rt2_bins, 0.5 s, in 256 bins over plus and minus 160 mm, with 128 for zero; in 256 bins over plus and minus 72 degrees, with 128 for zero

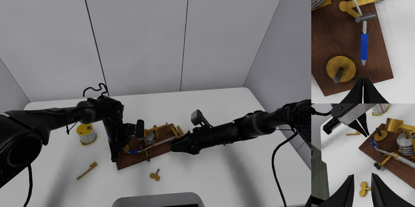R 295 -93 126, 8 90 -42, 81 -30 -50, 19. L 334 97 59, 0 0 -100, -100 4 0, 0. Camera -36 -13 635, 73 -4 -69, -7 -100 -1

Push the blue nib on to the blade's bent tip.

0 128 128 128 128 128 128 209 129 126 125 127 127 127 255
